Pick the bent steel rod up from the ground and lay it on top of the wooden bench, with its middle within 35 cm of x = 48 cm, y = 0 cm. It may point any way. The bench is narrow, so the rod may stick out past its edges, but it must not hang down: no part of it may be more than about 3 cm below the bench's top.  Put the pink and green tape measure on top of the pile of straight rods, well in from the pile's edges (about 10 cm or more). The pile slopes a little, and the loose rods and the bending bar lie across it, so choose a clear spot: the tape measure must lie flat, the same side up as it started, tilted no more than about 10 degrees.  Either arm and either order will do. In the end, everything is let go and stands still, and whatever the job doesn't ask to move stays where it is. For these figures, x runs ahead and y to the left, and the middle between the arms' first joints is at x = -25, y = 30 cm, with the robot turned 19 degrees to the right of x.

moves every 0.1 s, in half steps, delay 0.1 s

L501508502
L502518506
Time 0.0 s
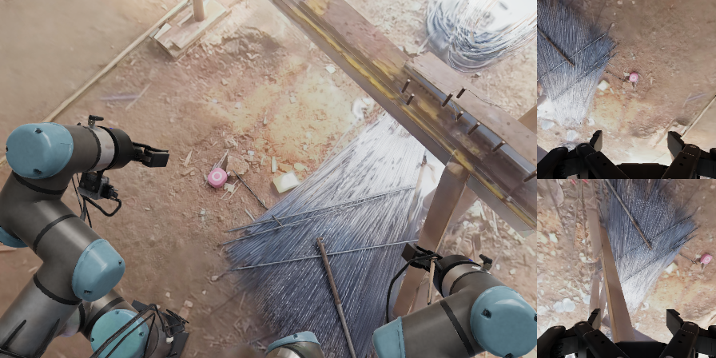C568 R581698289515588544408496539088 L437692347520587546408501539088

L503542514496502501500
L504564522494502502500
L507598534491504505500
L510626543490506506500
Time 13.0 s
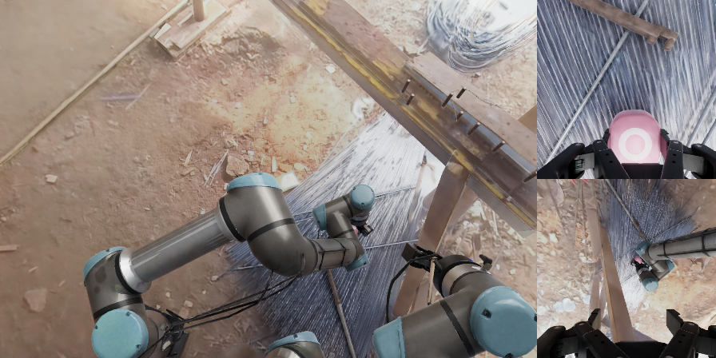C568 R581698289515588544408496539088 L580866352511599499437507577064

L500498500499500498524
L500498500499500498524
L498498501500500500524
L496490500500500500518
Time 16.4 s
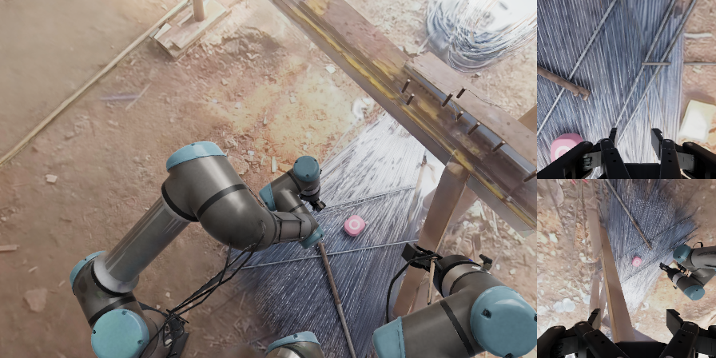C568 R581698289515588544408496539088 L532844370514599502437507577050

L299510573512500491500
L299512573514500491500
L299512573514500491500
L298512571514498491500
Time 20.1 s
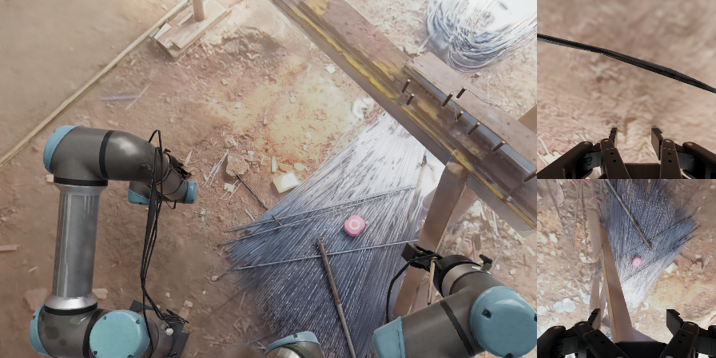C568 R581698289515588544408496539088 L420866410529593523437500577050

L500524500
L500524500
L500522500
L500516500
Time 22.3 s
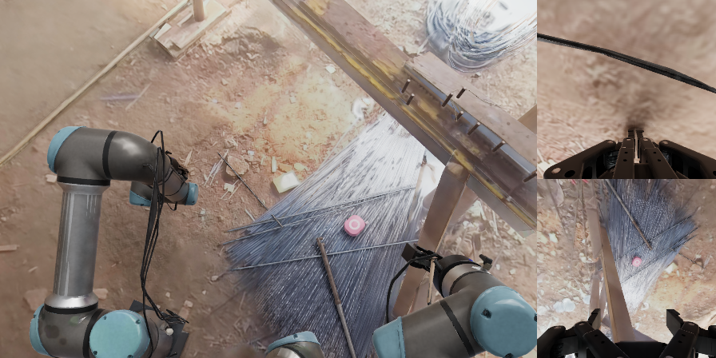C568 R581698289515588544408496539088 L420868410529593523437500577005

L500356500
L509326496
L517306494
L534296489501500497495
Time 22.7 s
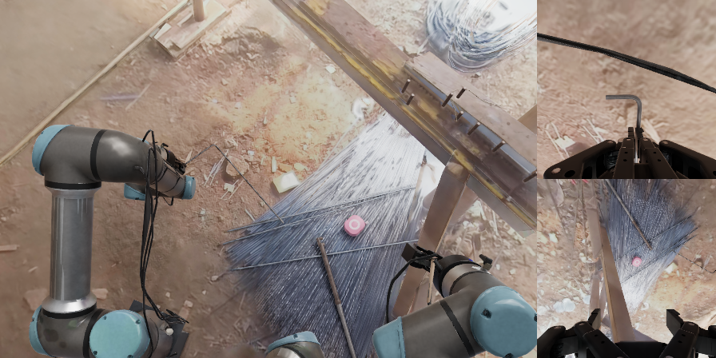C568 R581698289515588544408496539088 L420850411529593523437500577005

L547290484
L564292477
L576294475
L584298472501500497495
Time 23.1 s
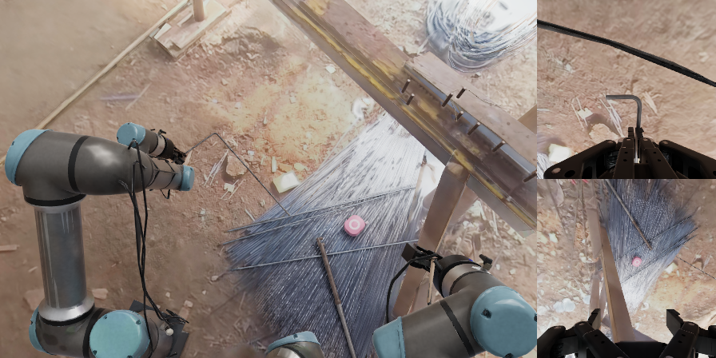C568 R581698289515588544408496539088 L426825409529593524437500577005

L589298470
L591300469
L591300469504500499495
L591300469
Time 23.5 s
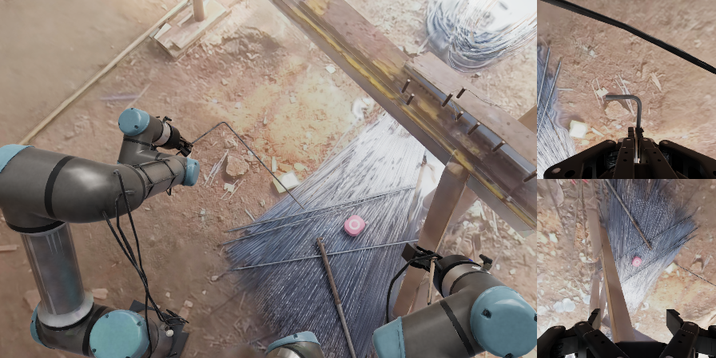C568 R581698289515588544408496539088 L437801406530592524437500577005

L590300467
L592300467503500497495
L593300469
L594298470
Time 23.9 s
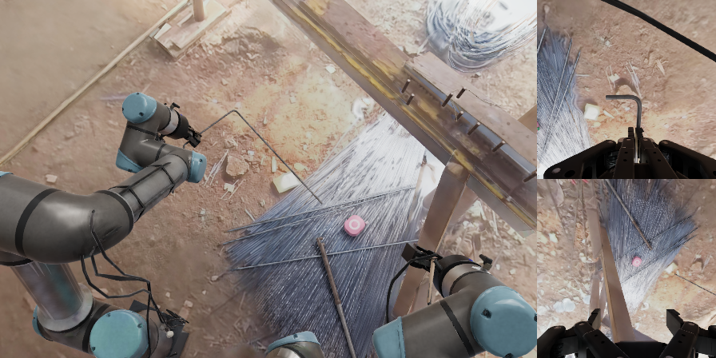C568 R581698289515588544408496539088 L448777403531592525437500577005

L592298471
L592298471
L592298471503500497495
L591296469
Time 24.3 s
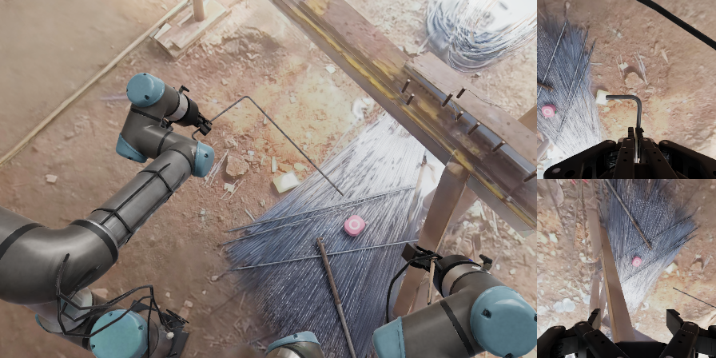C568 R581698289515588544408496539088 L460754400531591526437500577005

L591296469
L591296469
L591296469
L591298469503500497495
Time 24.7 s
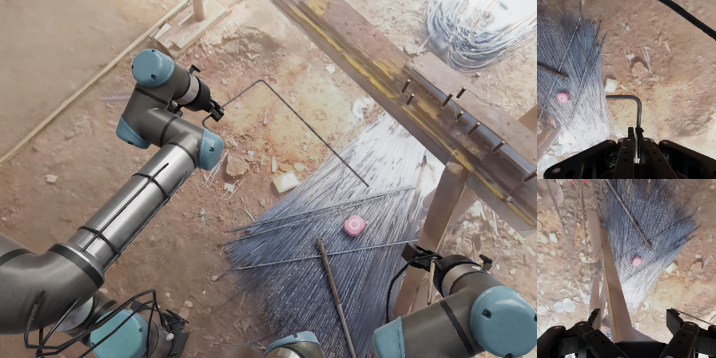C568 R581698289515588544408496539088 L471730396532591526437500577005

L591298469
L592298473
L593298479
L591304493
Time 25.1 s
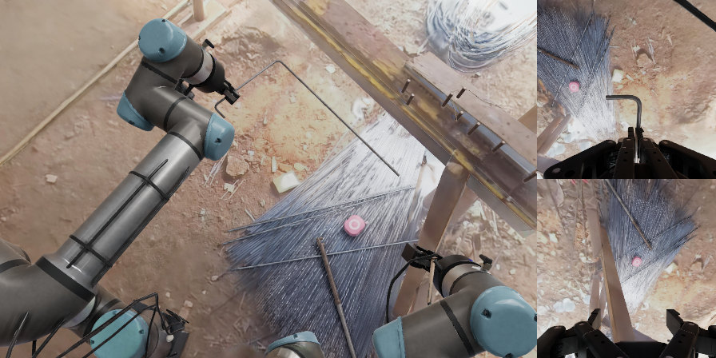C568 R581698289515588544408496539088 L482706393533590527437500577005

L590312506
L580338514
L570358520
L554392518
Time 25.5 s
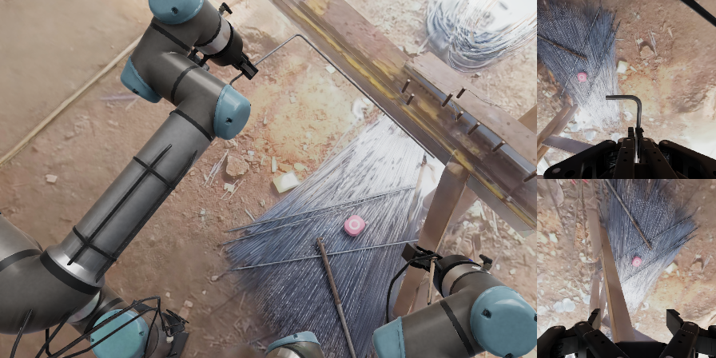C568 R581698289515588544408496539088 L493684394534590527437500577005

L540420515
L525450510
L515470505
L508484503
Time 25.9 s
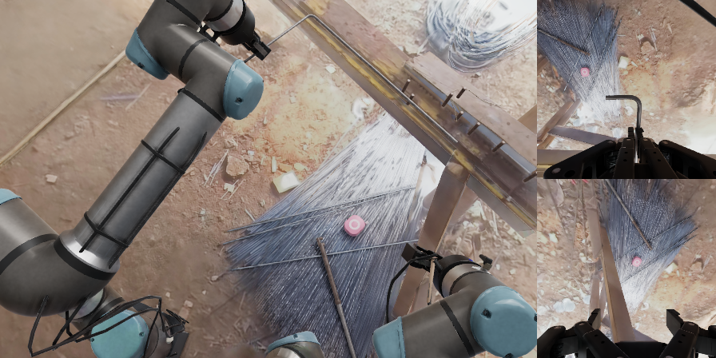C568 R581698289515588544408496539088 L498675396534590527437500577005

L503492501
hold
hold
hold
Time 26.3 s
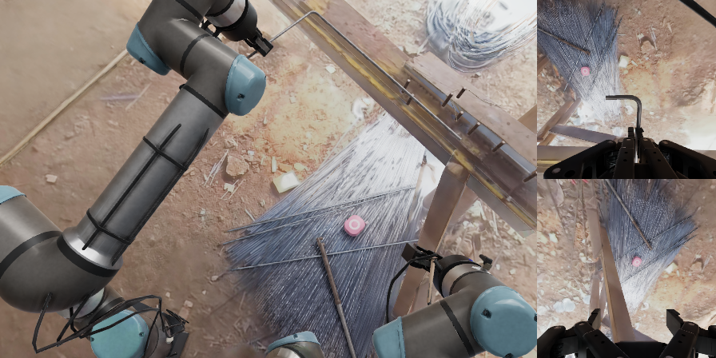C568 R581698289515588544408496539088 L498674396534590527437500577005

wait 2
L506502504
L512502508
L531502525
L552504540
L577504560
L597506574
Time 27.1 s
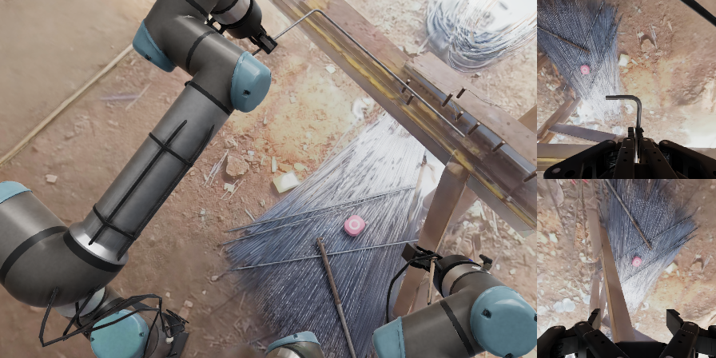C568 R581698289515588544408496539088 L502675400534590527437500577005

L615508587
L624508594498500501495
L621508593
L617510588
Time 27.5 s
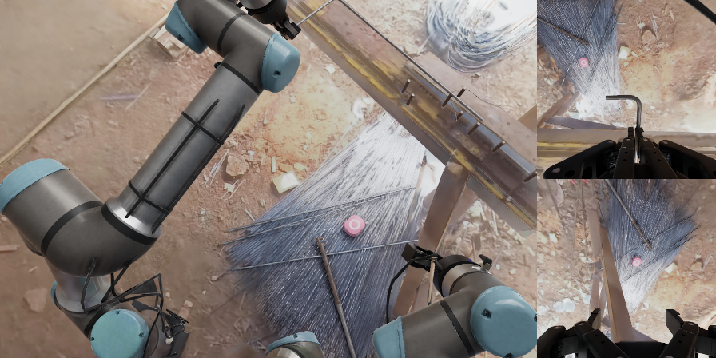C568 R581698289515588544408496539088 L516675410533590527437500577005

L596512572499500503495
L578516558
L556520541497500503495
L539524530
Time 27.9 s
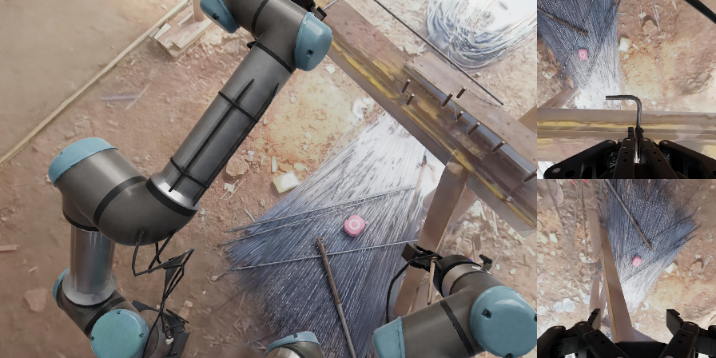C568 R581698289515588544408496539088 L527677419533591527437500577005

L526530518496500506495
L516532513496500506495
L511532506496500506495
L507532506496500506495
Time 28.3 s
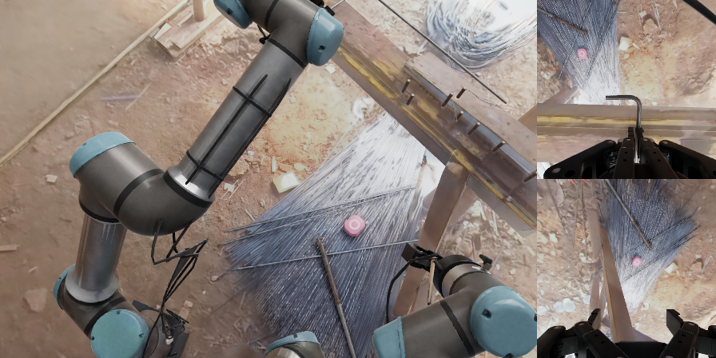C568 R581698289515588544408496539088 L530680421531592525437500577005

L505524502
L503516503
L503508501
L503504501
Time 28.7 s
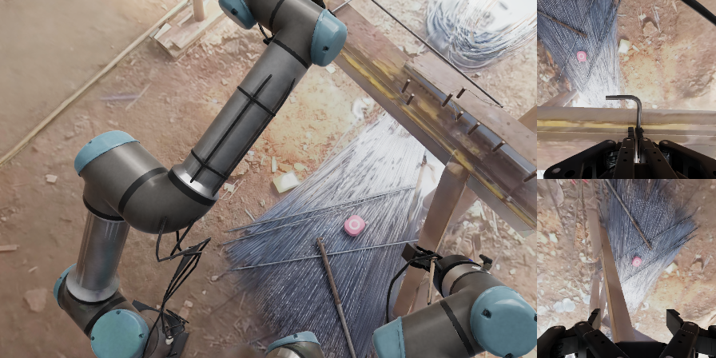C568 R581698289515588544408496539088 L530683421529593524437500577005

hold
hold
L500500500500500500540
L500500500500500500540
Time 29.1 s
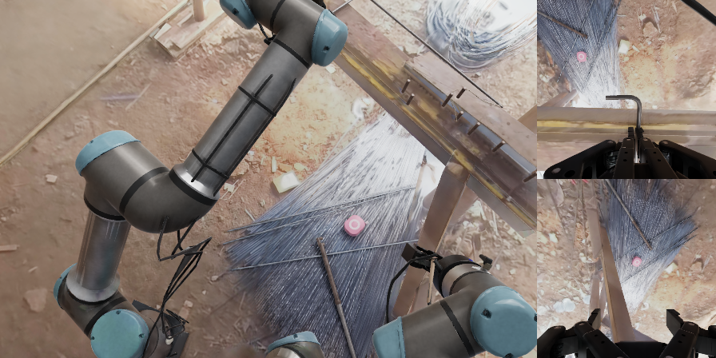C568 R581698289515588544408496539088 L530683421529593524437500577005

L500500500500500500540
L500500500500500500540
L497490497501500497526
L493482494503500497511
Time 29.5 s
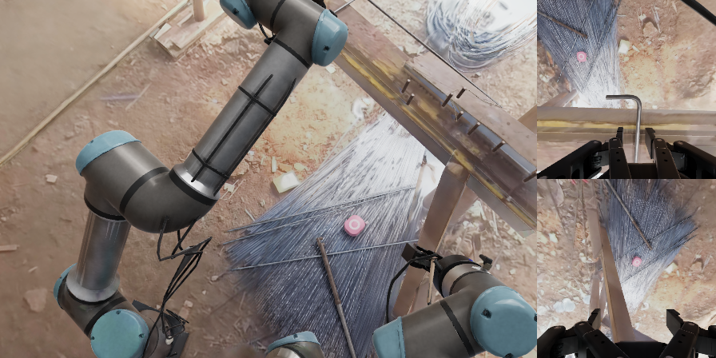C568 R581698289515588544408496539088 L530683421529593524437500577045

L478458483504500494500
L463436469505500492500
L429430444506500493500
L402432422504500494500
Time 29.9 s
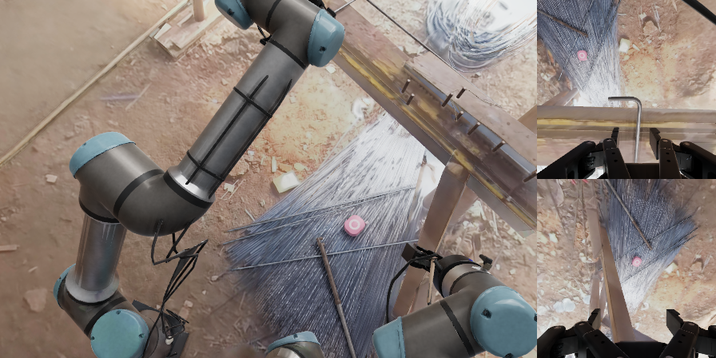C568 R581698289515588544408496539088 L528678419531591526437500577045

L390440414
L386450411
L407462424
L426472441
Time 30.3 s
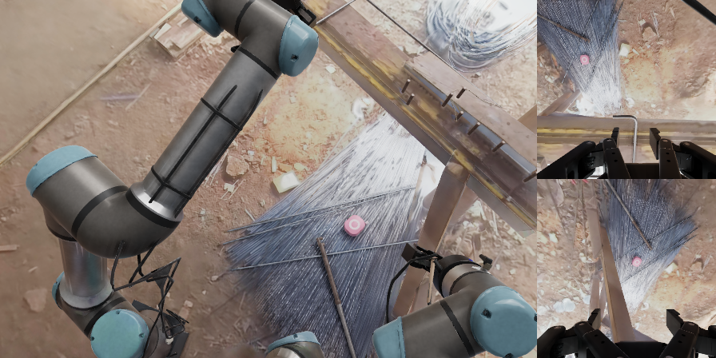C568 R581698289515588544408496539088 L515671409533591527437500577045

L451482461
L470490477
L482494487
L490498495
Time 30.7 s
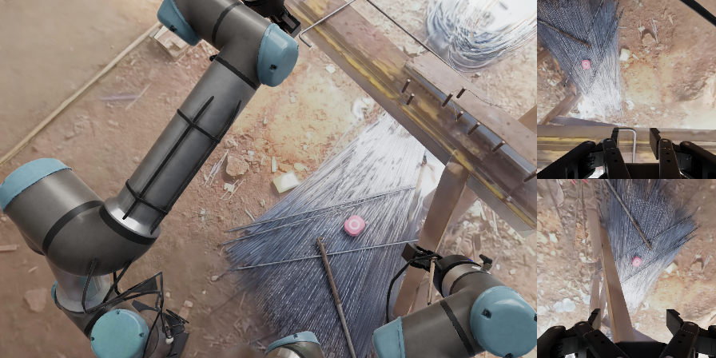C568 R581698289515588544408496539088 L510669404533591527437500577045

L495498498
hold
hold
hold
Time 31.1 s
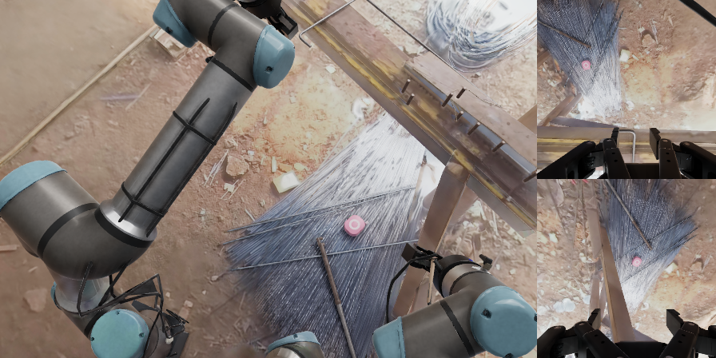C568 R581698289515588544408496539088 L509668404533591527437500577045

hold
hold
hold
hold
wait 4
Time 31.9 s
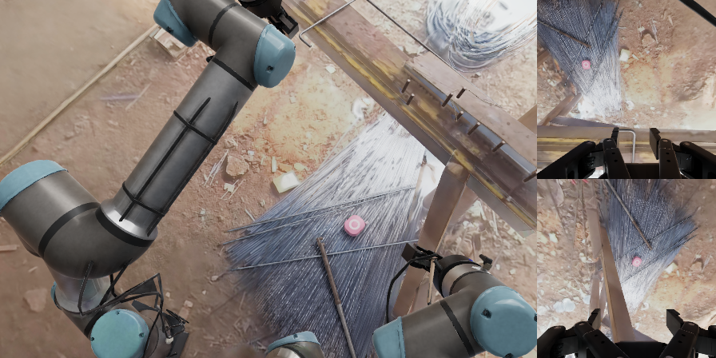C568 R581698289515588544408496539088 L509669404533591527437500577045

hold
hold
hold
hold
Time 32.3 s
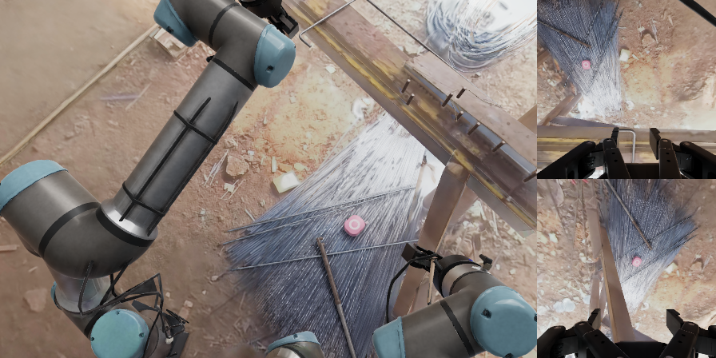C568 R581698289515588544408496539088 L509669404533591527437500577045

hold
hold
hold
hold
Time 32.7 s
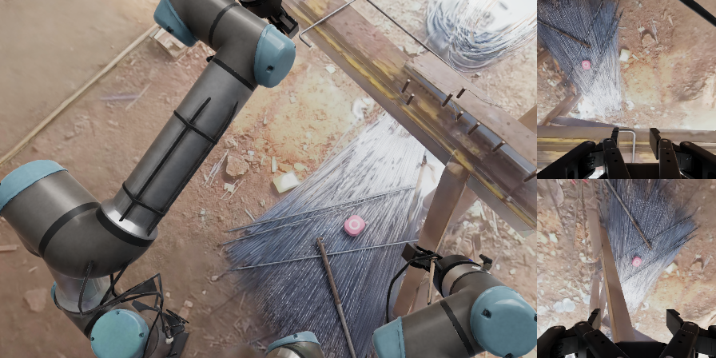C568 R581698289515588544408496539088 L509669404533591527437500577045

hold
hold
hold
hold
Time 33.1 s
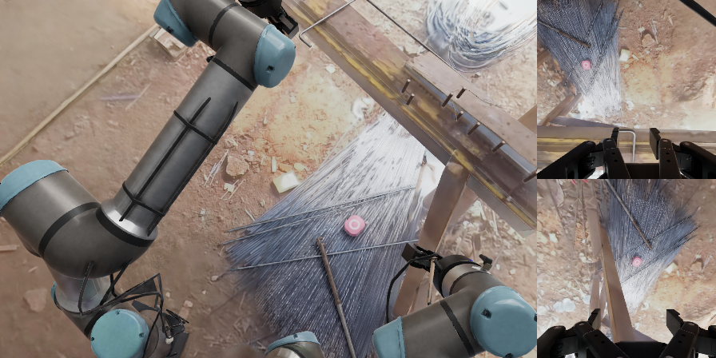C568 R581698289515588544408496539088 L509669404533591527437500577045

done
